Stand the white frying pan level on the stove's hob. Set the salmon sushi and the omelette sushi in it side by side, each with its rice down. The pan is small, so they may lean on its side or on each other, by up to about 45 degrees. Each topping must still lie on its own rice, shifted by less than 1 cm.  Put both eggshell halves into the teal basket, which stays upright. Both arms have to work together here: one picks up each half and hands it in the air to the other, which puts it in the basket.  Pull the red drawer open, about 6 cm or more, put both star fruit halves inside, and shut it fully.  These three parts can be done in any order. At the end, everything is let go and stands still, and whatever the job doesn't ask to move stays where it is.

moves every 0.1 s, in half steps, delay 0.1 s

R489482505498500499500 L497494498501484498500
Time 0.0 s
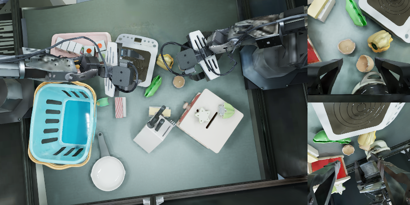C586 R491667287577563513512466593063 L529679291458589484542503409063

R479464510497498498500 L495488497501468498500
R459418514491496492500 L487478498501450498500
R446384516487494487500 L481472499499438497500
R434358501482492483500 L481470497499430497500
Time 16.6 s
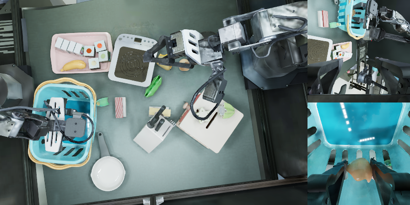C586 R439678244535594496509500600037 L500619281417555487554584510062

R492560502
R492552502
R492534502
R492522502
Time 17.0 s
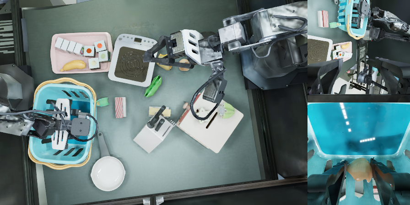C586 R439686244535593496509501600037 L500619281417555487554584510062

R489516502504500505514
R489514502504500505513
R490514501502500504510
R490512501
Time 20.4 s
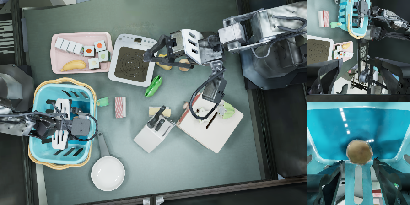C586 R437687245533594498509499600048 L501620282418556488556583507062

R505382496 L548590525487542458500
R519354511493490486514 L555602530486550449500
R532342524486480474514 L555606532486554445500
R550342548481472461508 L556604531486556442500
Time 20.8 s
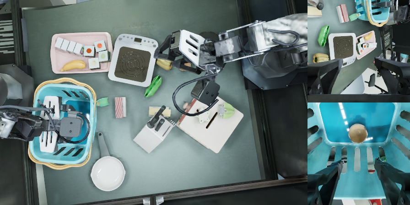C586 R438668245537593498506500600057 L509635286434575502573565480062

R565346565478466454500 L554600531484556441500
R576354577477462448500 L550592529483558443500
R581360584478462447500 L548590530482560444500
R583364587478462447500 L548594532482560444500
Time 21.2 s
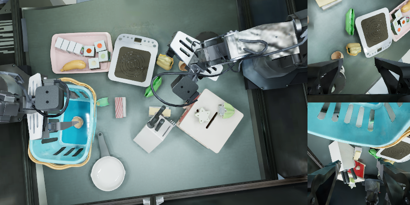C586 R449644256561579497487514598061 L520654291467594511578533448062

R585368586479464449500 L549600531481558446500
R580384578483470457500 L540594527484548456500
R574400569486476464500 L530588520488538468500
R565432551491484474500 L518568512493520481500
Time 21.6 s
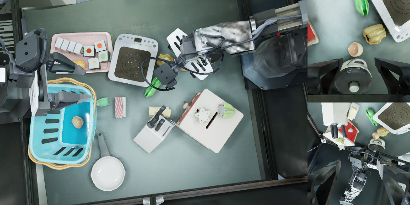C586 R462624270580560503474531591061 L527671295500600507562505422062

R558454539493488481500 L512552508497508491500
R550478522498494489500 L507530504
R544494513499498494500 L507514504
R530496506 L507506504
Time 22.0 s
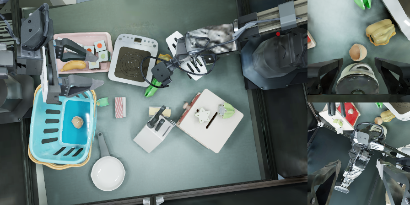C586 R471619275585553506471537588061 L529679296506600504558500419062

R518494505 L507504504
R512486508 L506502506
R510486507 L507502504
R508486506 L506502506
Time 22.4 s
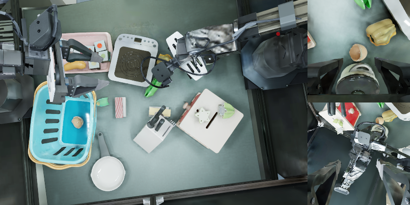C586 R473620275585553505471538588061 L529679296506600504558500419062

R508488506 L507502504
R508486506 L506502506
R510488507 L507502504
R508486506 L507502504
R508488506 L507502504
R508488506 L507502504
R508488506 L507502504
R508486506 L507502504
R506490506 L504502505
R504494505 L502500504
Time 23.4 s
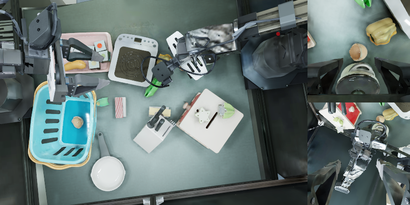C586 R474619275585552505471538588061 L529679296506600504558500418062

R502498504
hold
hold
hold
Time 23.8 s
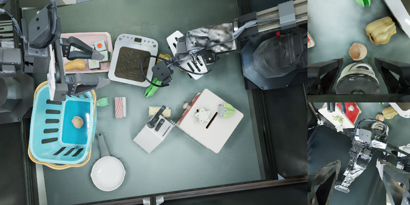C586 R474619276585552506471538588061 L529679296506600504557500418062

L502518501
L502538501
L503548502
L503548502
L502544504
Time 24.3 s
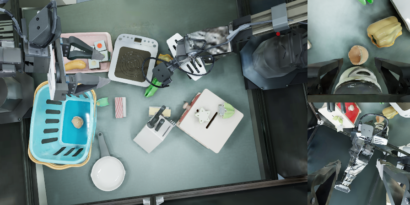C586 R474619276585552506471538588061 L530685296507600504557499418062

L502540501
L501524503
L499510502
hold
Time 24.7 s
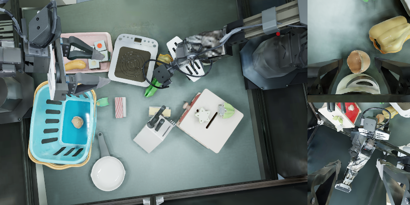C586 R474619276585552506471538588061 L530691296507600504557499418062

hold
L502502501500500500460
L500502500500500500460
L500500500500500500460
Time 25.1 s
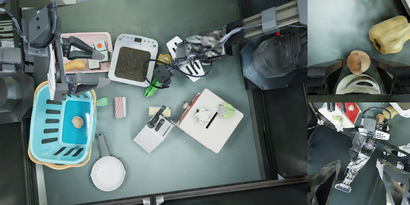C586 R474619276585552506471538588061 L530691296507600504557499418046

L500500500500500500460
L500502500502500501460
L502502501500500500460
L500480500
